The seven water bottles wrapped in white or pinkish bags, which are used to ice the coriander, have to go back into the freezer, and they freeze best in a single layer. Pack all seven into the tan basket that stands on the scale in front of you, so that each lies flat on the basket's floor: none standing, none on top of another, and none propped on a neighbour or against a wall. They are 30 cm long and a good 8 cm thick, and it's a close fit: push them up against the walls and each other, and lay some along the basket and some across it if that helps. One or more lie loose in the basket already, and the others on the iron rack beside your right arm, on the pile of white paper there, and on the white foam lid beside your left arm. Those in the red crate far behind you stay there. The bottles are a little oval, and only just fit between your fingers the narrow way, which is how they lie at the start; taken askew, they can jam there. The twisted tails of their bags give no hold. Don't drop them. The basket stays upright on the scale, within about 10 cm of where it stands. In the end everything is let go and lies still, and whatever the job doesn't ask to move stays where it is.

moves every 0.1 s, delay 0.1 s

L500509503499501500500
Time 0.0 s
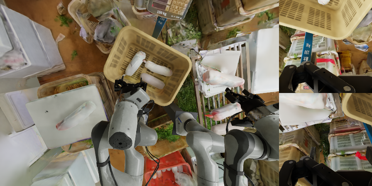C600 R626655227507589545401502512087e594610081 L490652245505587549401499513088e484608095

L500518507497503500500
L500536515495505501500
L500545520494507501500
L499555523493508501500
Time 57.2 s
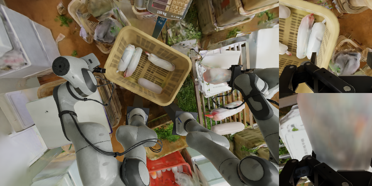C600 R652714245494600498498502600082e612584157 L430694257500600500402500522087e481583159

R444481531500483500490
R444479530500483500490
R443480531500483500490
R441485529501483499490
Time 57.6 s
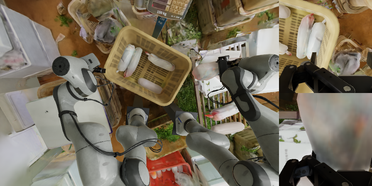C600 R628706258495600498472501596082e607584158 L430694257500600500402500522087e481583159

R439490527500483499490
R437494523500484500490
R436497522500485500490
R434502517500486500490
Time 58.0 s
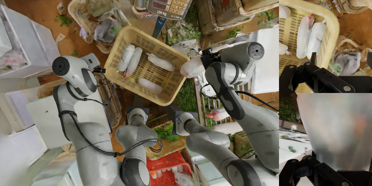C600 R601703268497600497450501586082e603585163 L430694257500600500402500522087e481583159

R432507513500486500490
R433513508500488500490
R434516505501489500490
R436521500501490500490
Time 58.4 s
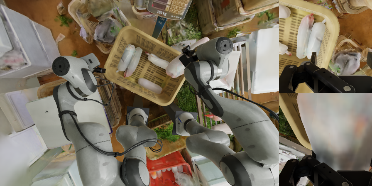C600 R573707272498600497434501575082e597587170 L430694257500600500402500522087e481583159

R436524497501491500490
R438529494501493500490
R439531492501494500490
R442536491501494500490
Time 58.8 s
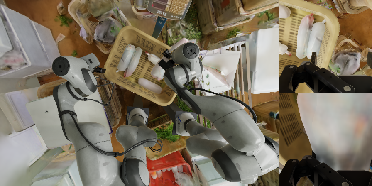C600 R546719269499600498425500567082e589592178 L430694257500600500402500522087e481583159

R444538492500494500490
R448545493500494500490
R450549493501495500490
R457554493501495500490
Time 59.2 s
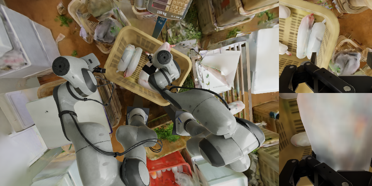C600 R525737265500600499420501560082e578601188 L430694257500600500402500522087e481583159

R460556493500495500490
R467560496500495501490
R471563498501496501490
R477566497501497500490
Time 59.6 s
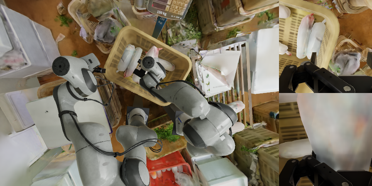C600 R511762262500600499415500553082e567617198 L430694257500600500402500522087e481583159

R478566497500496500490
R481559498500497500490
R484553499500497501490
R489537500
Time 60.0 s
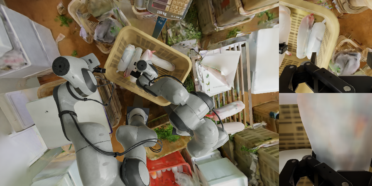C600 R504787260500600499413501549082e559635204 L430694257500600500402500522087e481583159

R491526499
R496510500
R497503500
hold
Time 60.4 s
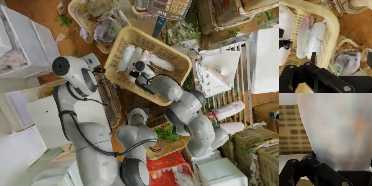C600 R502793261500600500412500548082e556643205 L430694257500600500402500522087e481583159

hold
R500501498
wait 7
R500510500
R500519500
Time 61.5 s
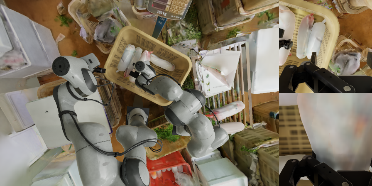C600 R502794260500600499413500549082e556646206 L430694257500600500402500522087e481583159

R500537501
R500546503
R500551504
R499550504
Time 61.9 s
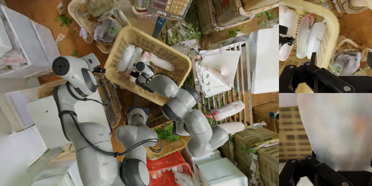C600 R502812260499600499413500549082e555658207 L430694257500600500402500522087e481583159

R498539503
R498531503501499499490
R499522503
R500520502
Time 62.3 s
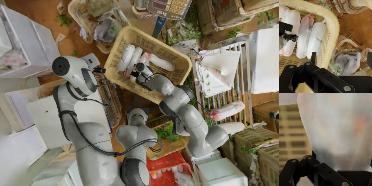C600 R502826260500600499412500548082e554674206 L430694257500600500402500522087e481583159

R500520502
R500520502
R498518503
R496515503
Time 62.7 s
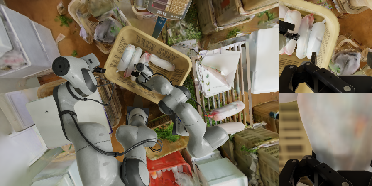C600 R502834260500600500412500548082e555682205 L430694257500600500402500522087e481583159

R497508503
R498502501
R498502501
R498502501
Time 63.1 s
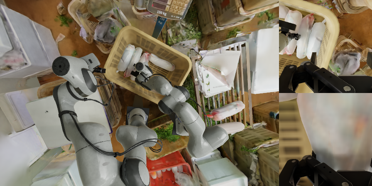C600 R502836261501600499412501548082e555686204 L430694257500600500402500522087e481583159

R498502501
R498502501
R498502501
R498502501
R498502501501500501514
R498502501501500501505
R498502501501500501505
R498502501
